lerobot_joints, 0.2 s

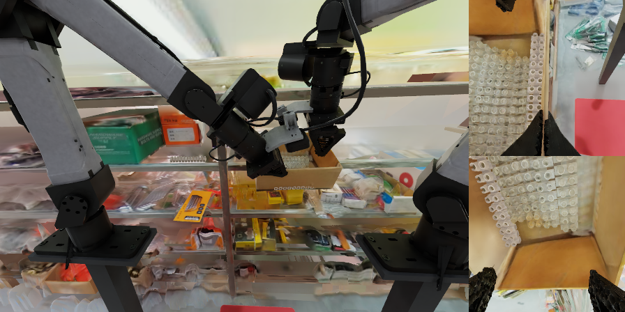R joints 47 76 64 -72 16 -36, 192 -168 460, 27 -10 -96, 95 -12 29, 81. L joints -74 87 46 -3 -6 22, 129 -71 407, 30 -65 -70, -94 -7 -33, 3. Camera -245 1 598, 93 9 -37, 8 -100 -4
{"right_j1.pos": 47.3, "right_j2.pos": 75.9, "right_j3.pos": 64.4, "right_j4.pos": -71.7, "right_j5.pos": 15.7, "right_j6.pos": -36.2, "right_grip.pos": 86, "left_j1.pos": -73.5, "left_j2.pos": 86.8, "left_j3.pos": 45.7, "left_j4.pos": -3.1, "left_j5.pos": -6.2, "left_j6.pos": 21.8, "left_grip.pos": 3}

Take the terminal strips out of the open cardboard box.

{"right_j1.pos": 46.8, "right_j2.pos": 76.7, "right_j3.pos": 60.0, "right_j4.pos": -65.4, "right_j5.pos": 17.2, "right_j6.pos": -39.0, "right_grip.pos": 88, "left_j1.pos": -73.5, "left_j2.pos": 86.8, "left_j3.pos": 45.7, "left_j4.pos": -3.1, "left_j5.pos": -6.3, "left_j6.pos": 21.8, "left_grip.pos": 0}
